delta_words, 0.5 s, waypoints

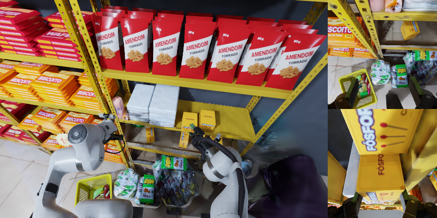R 187 748 506, -47 0 88, 0 100 0, 67. L -274 743 435, 4 87 49, 100 1 -8, 90. Camera 1146, 2 75 66, 100 -3 0

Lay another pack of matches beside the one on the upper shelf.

R left 1 down 1 ccw 1 open 24 L right 0
